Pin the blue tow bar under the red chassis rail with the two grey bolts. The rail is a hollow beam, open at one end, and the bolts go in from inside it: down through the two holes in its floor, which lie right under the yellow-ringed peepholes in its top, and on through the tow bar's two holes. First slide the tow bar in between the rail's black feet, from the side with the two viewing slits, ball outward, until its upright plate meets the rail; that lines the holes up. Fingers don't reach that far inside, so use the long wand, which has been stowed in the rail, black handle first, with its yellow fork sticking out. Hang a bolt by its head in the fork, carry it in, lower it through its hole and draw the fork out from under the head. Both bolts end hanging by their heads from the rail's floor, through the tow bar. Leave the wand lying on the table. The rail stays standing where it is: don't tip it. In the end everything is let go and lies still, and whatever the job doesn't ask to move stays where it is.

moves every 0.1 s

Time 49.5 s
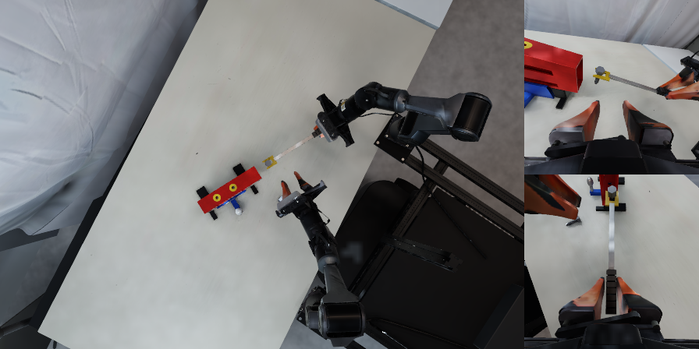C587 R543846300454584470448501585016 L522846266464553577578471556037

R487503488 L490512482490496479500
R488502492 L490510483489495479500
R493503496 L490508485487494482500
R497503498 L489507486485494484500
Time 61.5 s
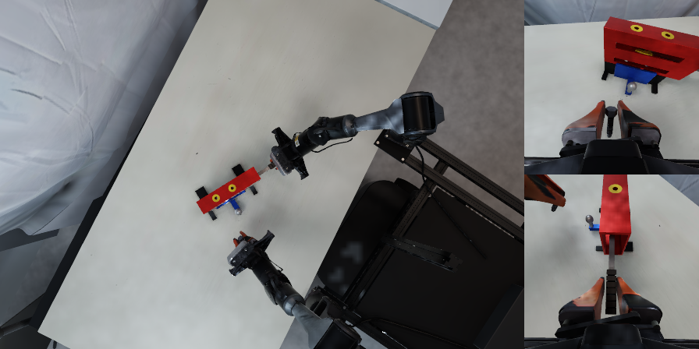C587 R511851276449580467447502585016 L485853223449568553569495572019

R490498498
R491499498
R491499497
R491500497
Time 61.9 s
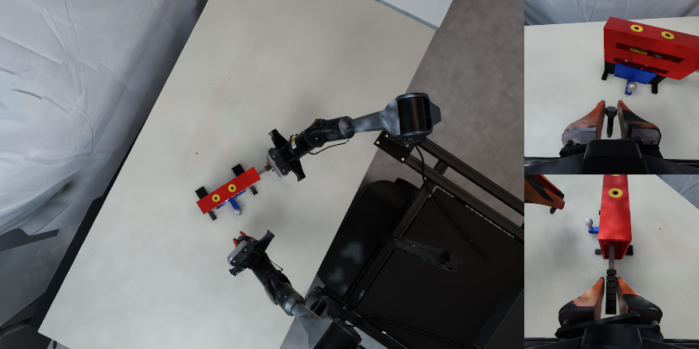C587 R508852275449579467447501585016 L485853223449568553569495572019

R493499498
R495499500
R497498501
R498498502
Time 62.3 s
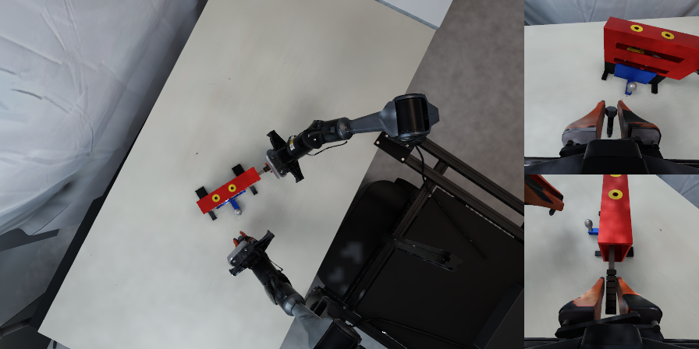C587 R507852275449579467447501585016 L485853223449568553569495572019

R498498502
R498498502
R498498502
R498498501
R499498501
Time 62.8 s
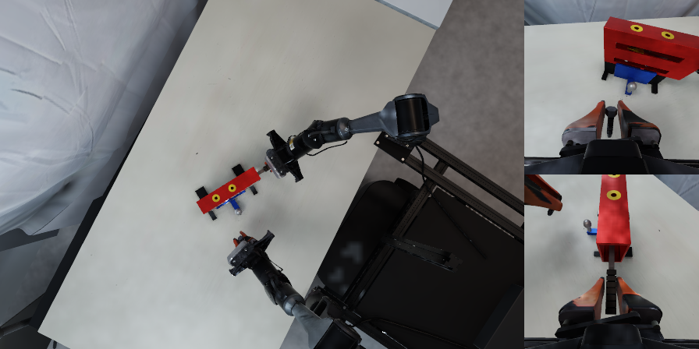C587 R507852275448579468447501585016 L485853223449568553569495572019

hold
hold
hold
R499499501
R499499501
R499499501500501501490
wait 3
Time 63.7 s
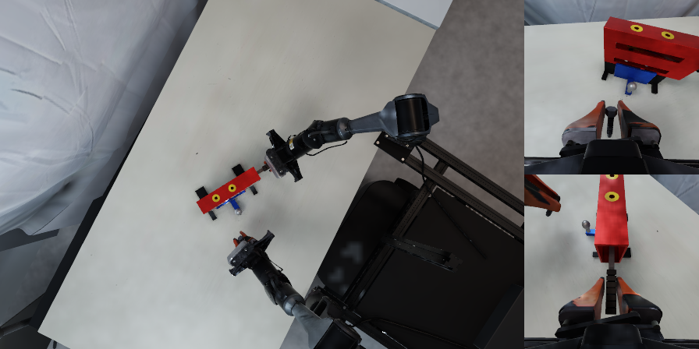C587 R506852275447579468448500585016 L485853223449568553569495572019

hold
hold
hold
hold
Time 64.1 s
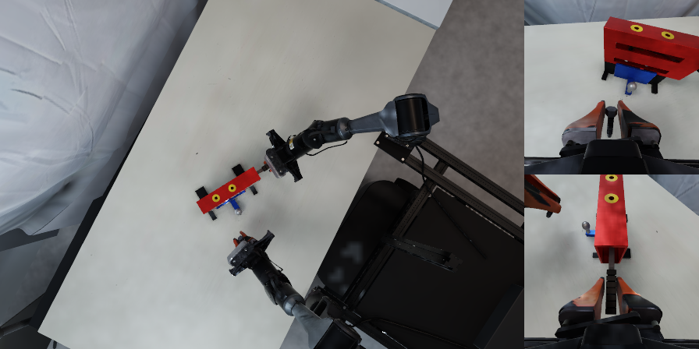C587 R506851275447578468448500586016 L485853223449568553569495572019

hold
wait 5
R499502500
R499504500
R499506500500499498490
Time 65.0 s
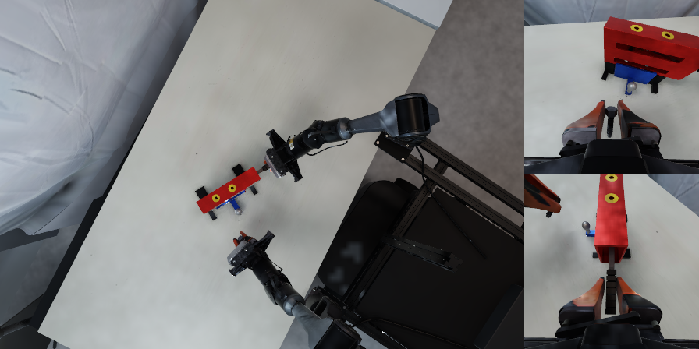C587 R506851275447578468448500586016 L485853223449568553569495572019

R499509499
R499510499
R498509498
R498508498500499498490
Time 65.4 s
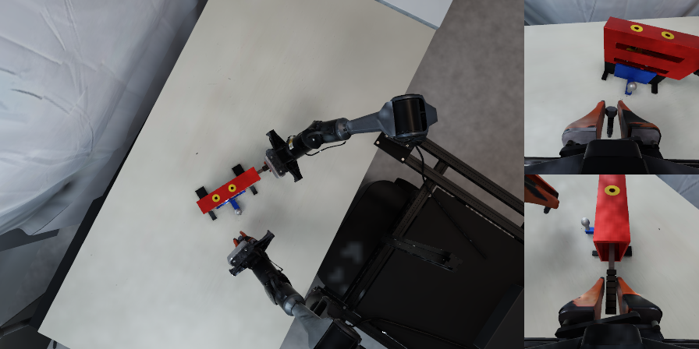C587 R506854275448579468448500585016 L485853223449568553569495572019

R497506498
R497504498
R497502498
R498502498
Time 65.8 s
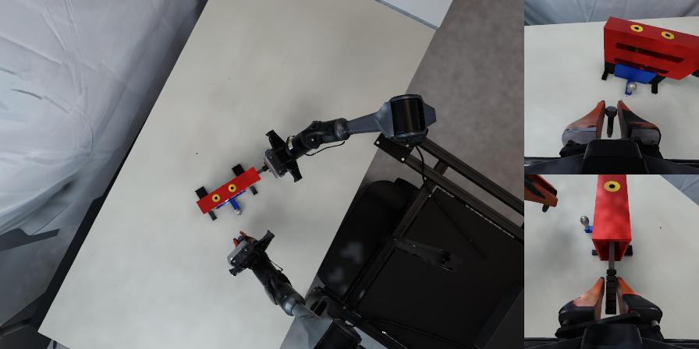C587 R506854275449580468448500585016 L485853223449568553569495572019

R498502498
R498502499
hold
hold
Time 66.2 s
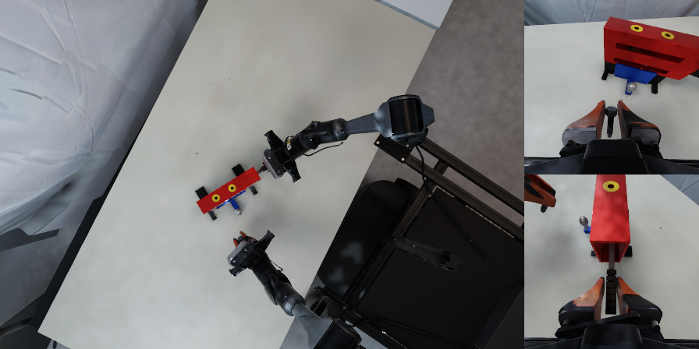C587 R505855275449580468448500585016 L485853223449568553569495572018

hold
hold
R501500499502500496490
R501499498505500492490
R506499503506501491490
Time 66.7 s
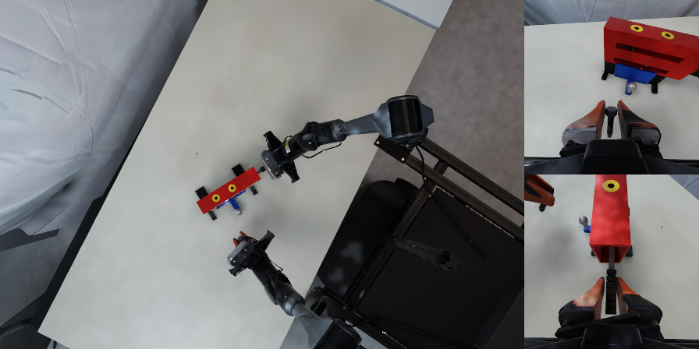C587 R505854275453583470448501585016 L485853223449568553569495572018

R513500507506501491490
R523499513504500494490 L504497508501501502490
R527494517 L509494516503501504490
R534493522 L515490526506502506490
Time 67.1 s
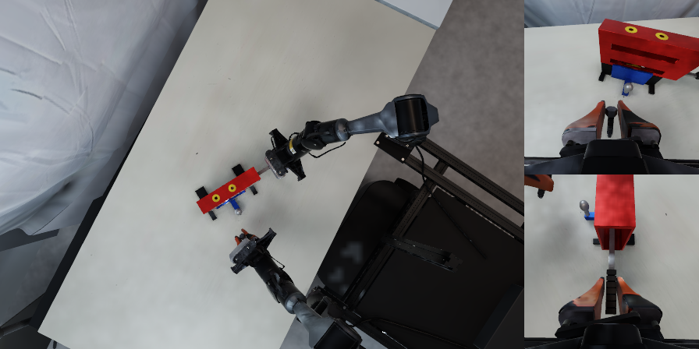C587 R512854278459587474448501585016 L487853225449566554570496572018

R538493525 L518486533508503508490
R537493524 L519484534509503509490
R537492523 L519484534509503510490
R538493523 L518486533509502510490
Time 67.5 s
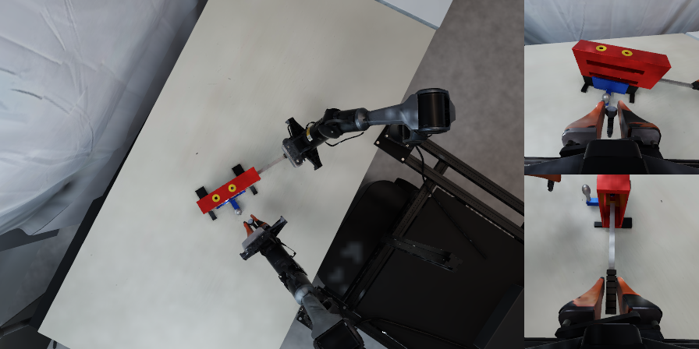C587 R524851286459587474448500585016 L493848237445555563573495568018

R539493524 L518488533508502509490
R529495517 L513492523505501506490
R528495516499500499490 L513491525506502507490
R531495518497500499490 L516488532507503508490
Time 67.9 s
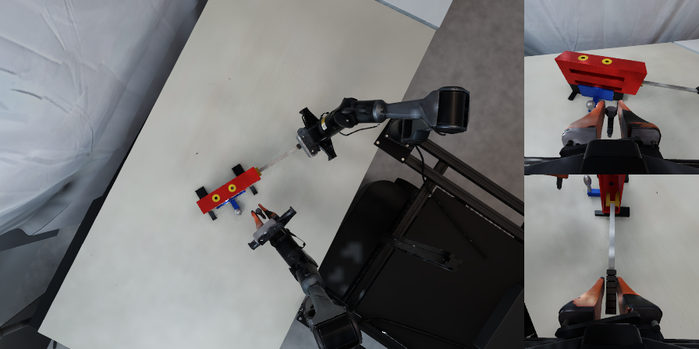C587 R533849293458587474448501585016 L499846245443547567575497566018

R534495519496500498490 L518484538509503510490
R532496518492500497490 L519483540510503510490
R529497515488500496490 L519483540510503510490
R527497512487499496490 L519484538509503509490
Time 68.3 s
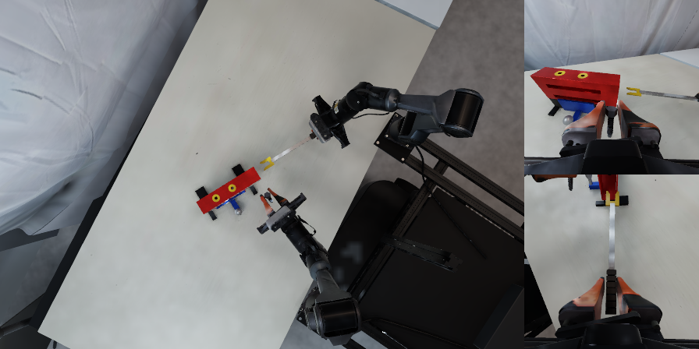C587 R543848300461586467449509585016 L505842257441534574578499563018

R519498505490498497490 L513488527507502507490
R514498502491498498490 L509491524506502505490
R512499501492499498490 L506493524505502505490
R511500501492500498490 L506494526505502504490
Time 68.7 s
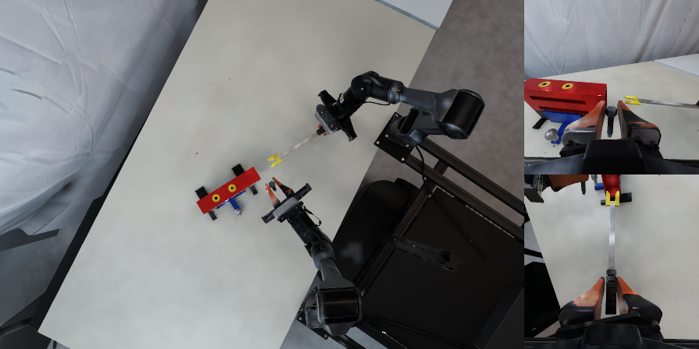C587 R547847302464584460448518584016 L508839264441526576579500561018

R509500501493500498490 L505494524504502504490
R507500500494500498490 L504495519503501503490
R505500498495500499490 L502497516502501502490
R503500498496499500490 L499499513
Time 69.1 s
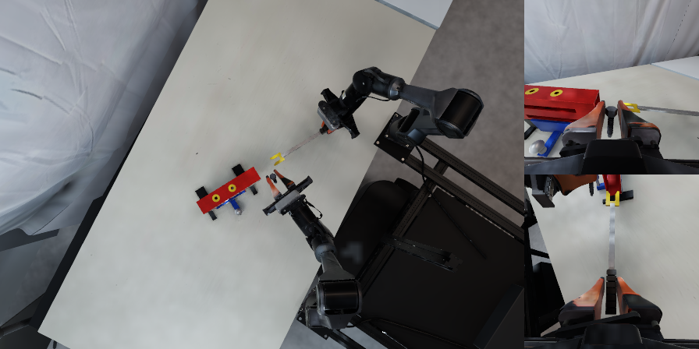C587 R549847303465583456449522583016 L509839269441523577580501560018

R501500498 L498500512
R501500497 L497500512
R500500497 L496500512
R500500498 L497501511
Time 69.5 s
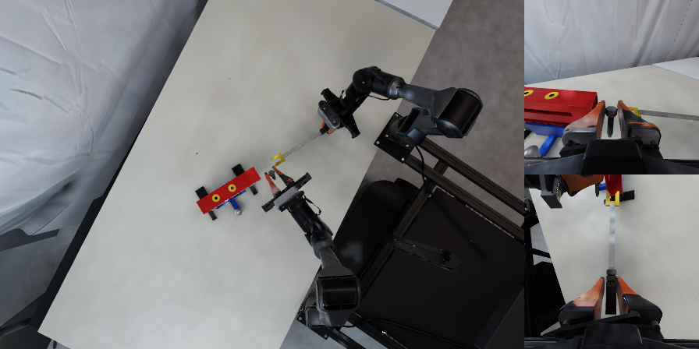C587 R549847303465582455448523582016 L508839272441522577579500561018

R500500498 L498501509
L500500507
L501500506
L501500505
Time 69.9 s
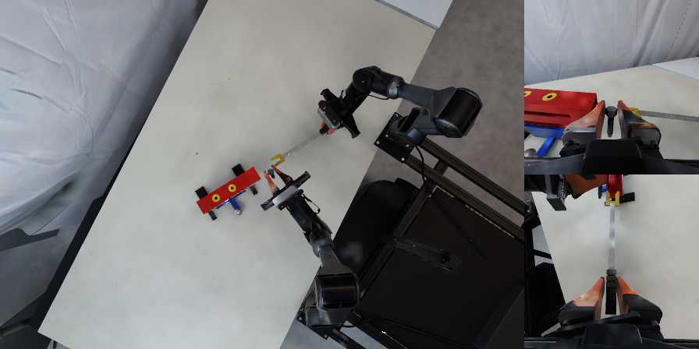C587 R549846302465582454448524582016 L507839272441522577579501561018

L501500505
L501500505
L501500504
L501500502
hold
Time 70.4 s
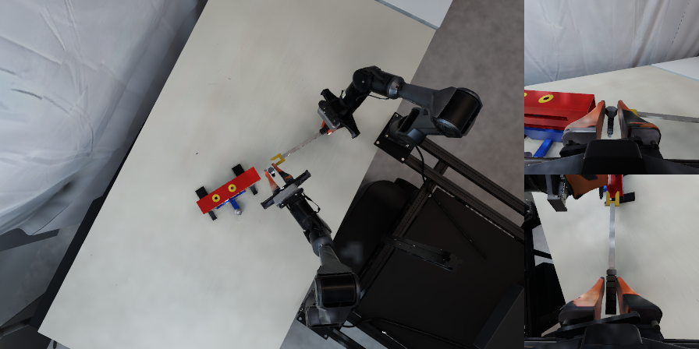C587 R549847302465582454448524582016 L507839273441522578580501560018

hold
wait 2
L499501505
L497502510
L498504517
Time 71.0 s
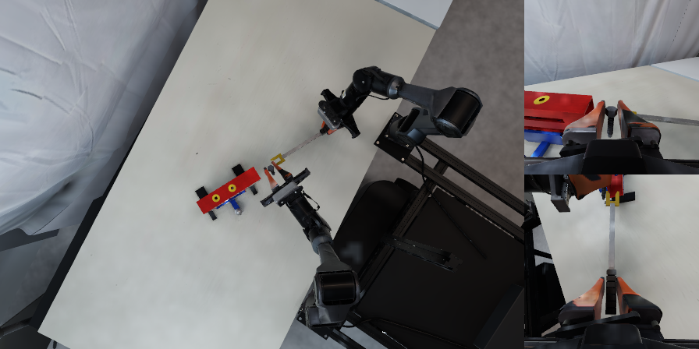C587 R549847302465582454448524582016 L507840276442522578580500560018

L500506521
L509506519
L516505516
L517505510
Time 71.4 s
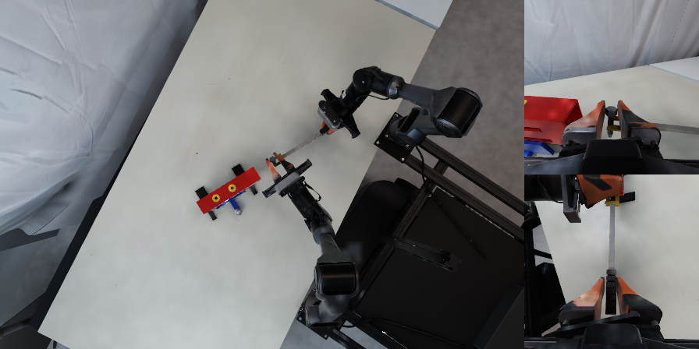C587 R549847302465582454448524582016 L509841282442522578580500560018

L514506506
L509504502
L505502500
hold
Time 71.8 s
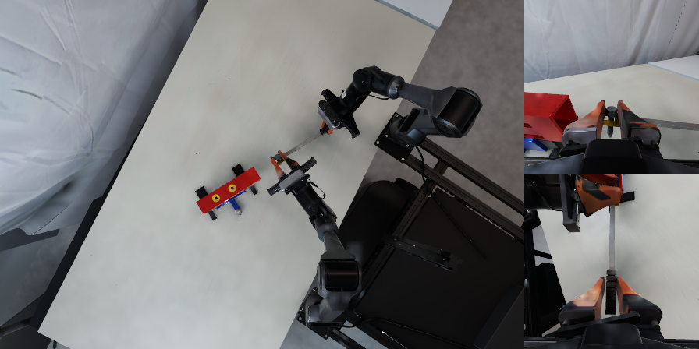C587 R549847302465582454448524582016 L512843283442523578580501559018

hold
L501499499501499501519
L501499499501499501519
L500499500501499500513
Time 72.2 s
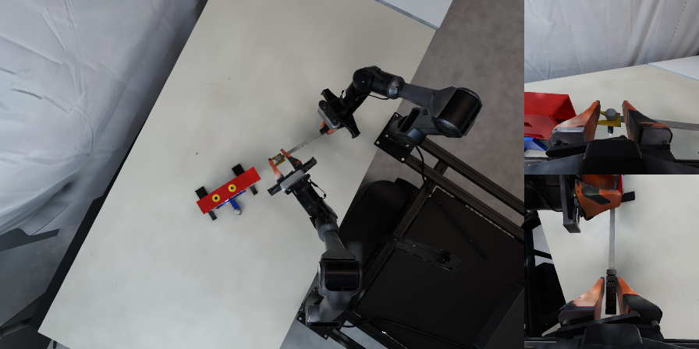C587 R549847302465582454448524582016 L512843283442522578580501560035

hold
hold
hold
L504497495
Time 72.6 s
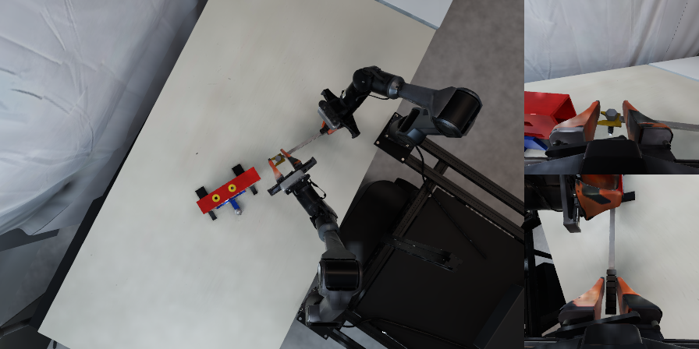C587 R549847302465582454448524582016 L512843283441522578580500560036

L508495490
L514491480
L519487472
L511492463498500499500
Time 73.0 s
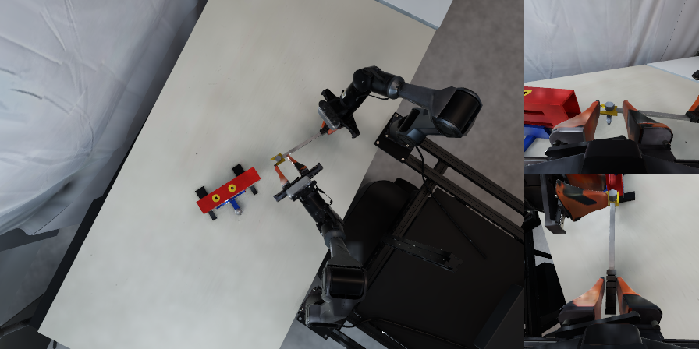C587 R549847302465582454448524582016 L517841277442522578580500560036

L501499458496500498500
L496502467496500498500
R498500499503501501490 L491505472496501497500
R496500497505501503490 L486507475496502497500
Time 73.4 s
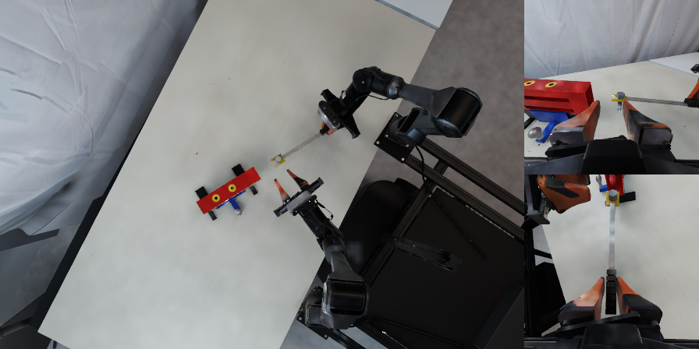C587 R549847302465582454448524582016 L516840268441525577580502560036

R494500496509502506490 L481511470495503495500
R492500496511502508490 L479513466494503495500
R490500497512503509490 L478514463493504494500
R491499499508503507490 L486511473494503496500
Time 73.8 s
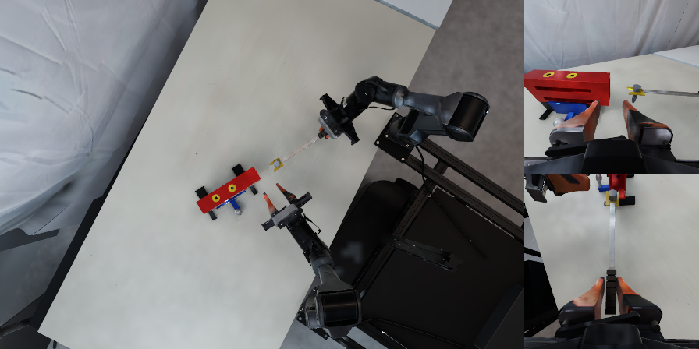C587 R547847299460584463445510583016 L508844257444533576581502558036

R492499500507503506490 L487511473494503495500
R493498500506503505490 L484512470494504495500
R494499500506503505490 L481514466493504495500
R495499501505503504490 L488512473494504496500
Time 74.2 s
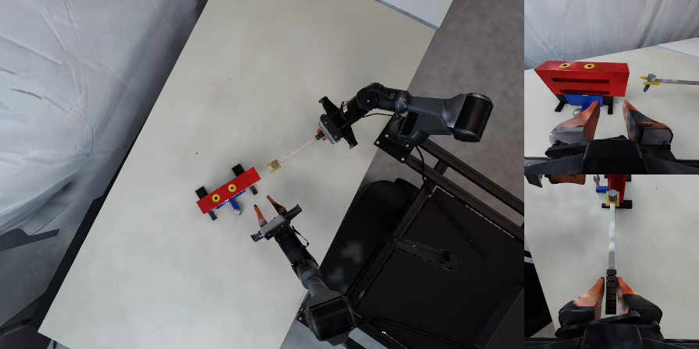C587 R546847298456584468445503584016 L501847248448540576583502556036

R491499499503503503490 L491510477495503496500
R487498497502503503490 L492509479496502496500
R485498496501503502490 L492509479496502496500
R485498498501503502490 L495508482496502497500
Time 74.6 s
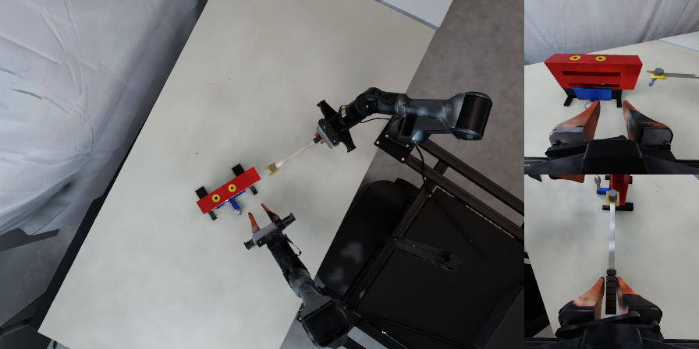C587 R544848296455584469445502584016 L497849242451544575584501554036

R487497500501503502490 L498506487497502497500
R487497501501502502490 L501504491498501498500
R487497500501502502490 L502503494
R488497501501502502490 L502503494
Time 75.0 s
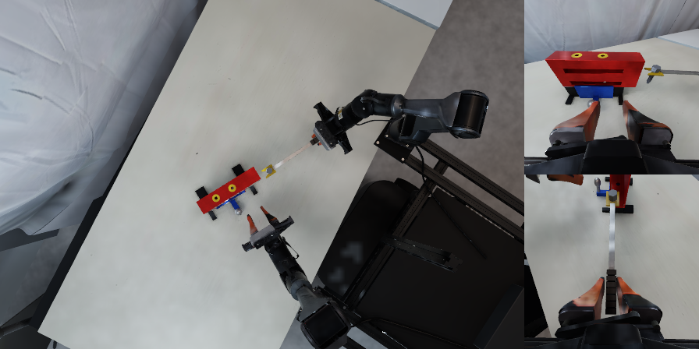C587 R542848294455584469445502583016 L497850241453545576585501553036

R490497502501503502490 L502503494
R492497504501503501490 L502503495
R493497504501503501490 L502502496
R493497504501502502490 L501501497
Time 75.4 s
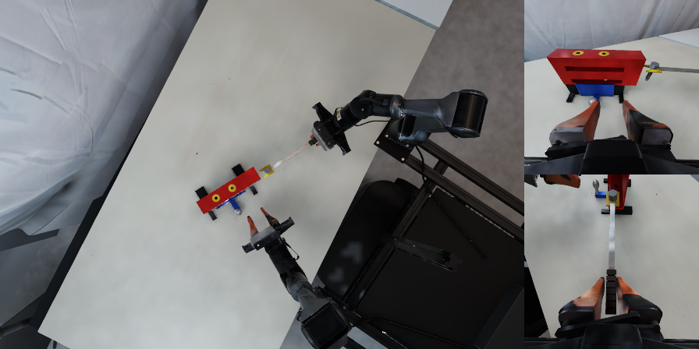C587 R541847294455583469446502584016 L497850240453546575585501553036

R494497504
R495498504
R497498503
R498499502
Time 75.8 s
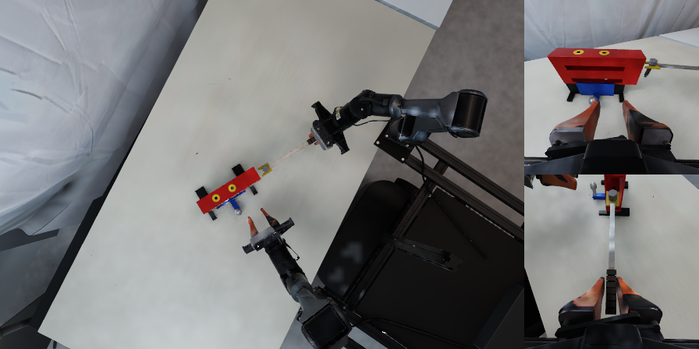C587 R540847295453583470447501585016 L497850239453546575585501553036

R497500499
R495500497
R493500496
R493500495
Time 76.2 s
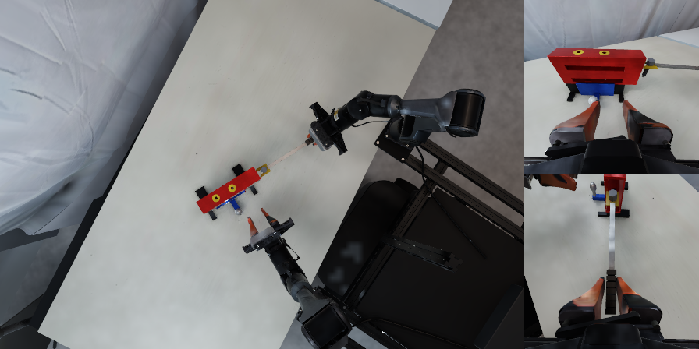C587 R538847294453583470446500584016 L497850239453546575585501553036

R496500497
R498500498
hold
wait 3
R496499498
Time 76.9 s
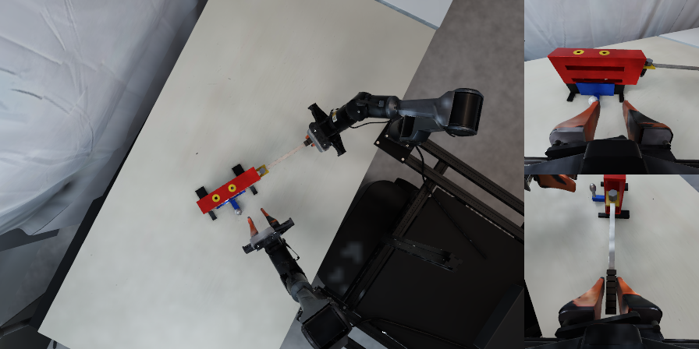C587 R537847294453583470447500585016 L497850239453546575585501553036

R493499497
R482501491500501501490
R475504486499501502490
R470505482498501503490
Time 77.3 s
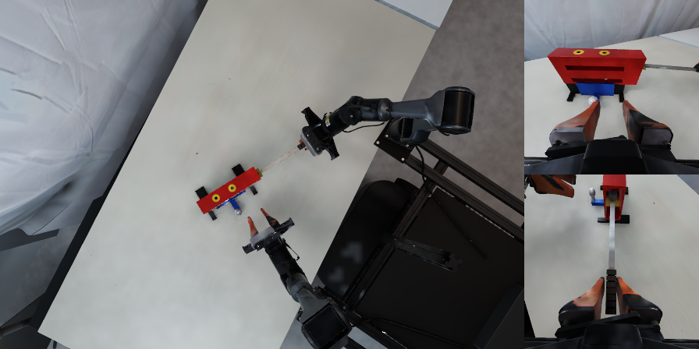C587 R531848290453583470447500585016 L497850239453546575585501553036

R470504482497501504490
R473503484498500504490
R483502490499500503490
R487502492499500503490
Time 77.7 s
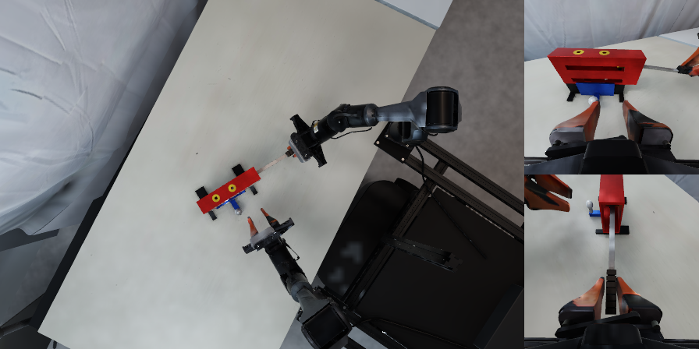C587 R523850286450580468448501586016 L497850239453546575585501553036

R488502492
R488501492
R489501493
R491501495500499502490
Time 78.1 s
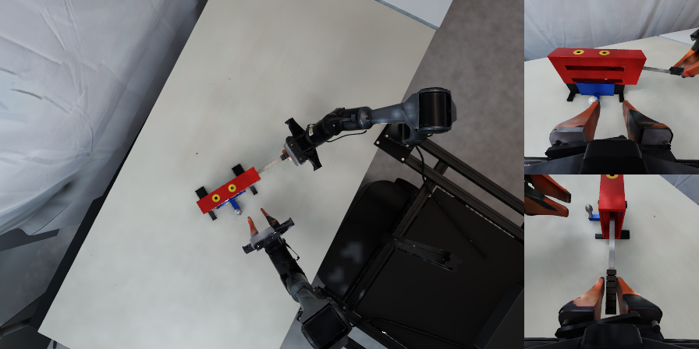C587 R520850283448580468448501586016 L497850239453546575585501553036

R493500496
R493500496
R493500495
R493501495
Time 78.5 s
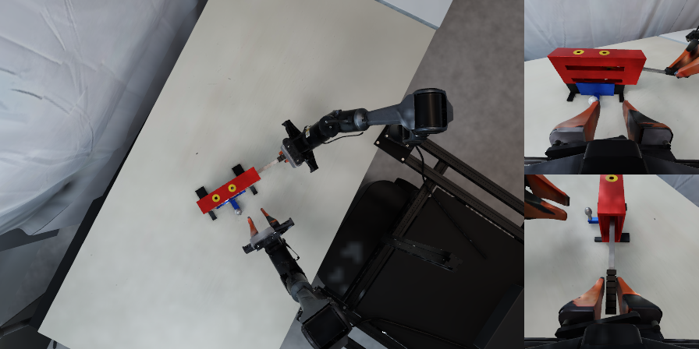C587 R517851282448579468448501586016 L497850239453546575585501553036

R496500497
R498500499
hold
hold
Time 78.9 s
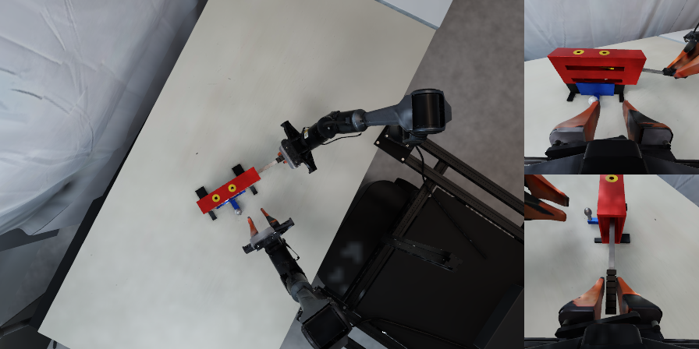C587 R517851281448579468448501586016 L497850239453546575585501553036

hold
hold
R500499499
hold
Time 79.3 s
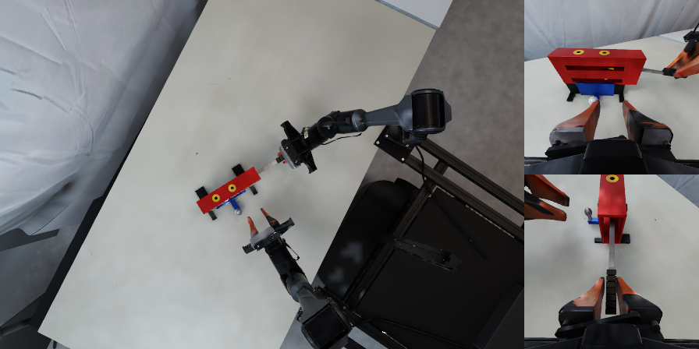C587 R517851281448579468448500585016 L497850239453546575585501553036

R499499499
R499499499
hold
hold
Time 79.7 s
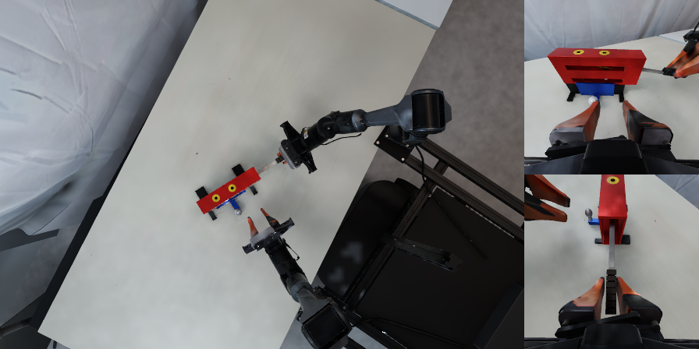C587 R516851281448579468448500585016 L497850239453546575585501553036

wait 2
R500502499
R500503499
R499506499500499499490
R499508499500499498490
R500507499
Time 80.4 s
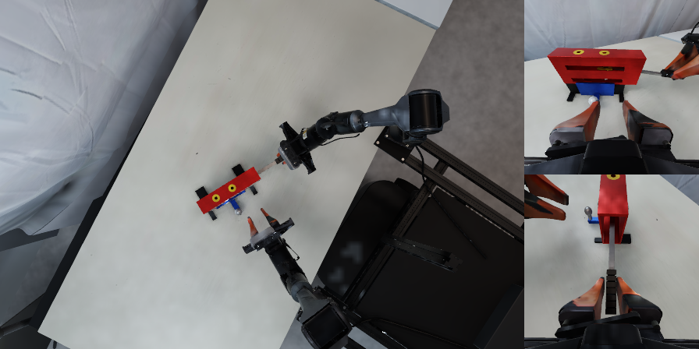C587 R516853281448579468448501585016 L497850239453546575585501553036

R500506499500499498490
R500506499
R500504499
R500503500
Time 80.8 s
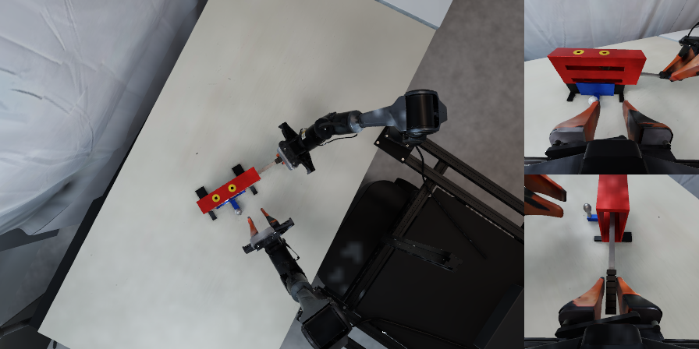C587 R516854281449580468447501585016 L497850239453546575585501553036

hold
hold
hold
hold
R500501500503500496490
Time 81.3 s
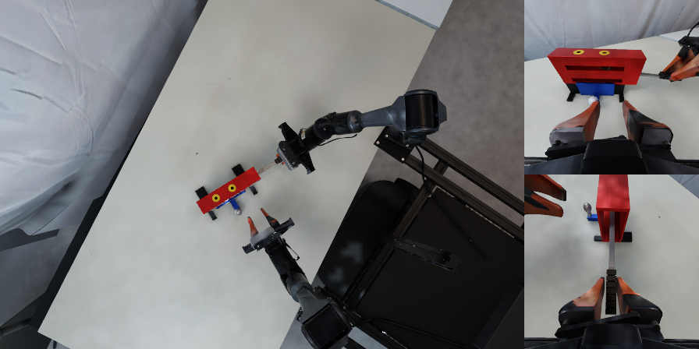C587 R515854281450580468447501585016 L497850239453546575585501553036

R501500501505501492490
R508500505506501492490
R516501509505501492490
R524501513503500495490
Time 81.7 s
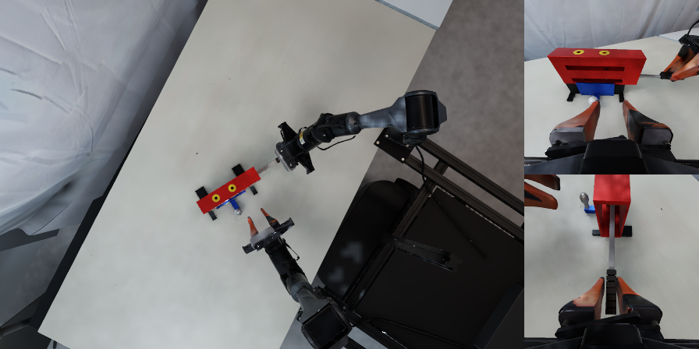C587 R517854282456585473447500585016 L497850239453546575585501553036

R529497516
R536497521
R539497524
R536497521
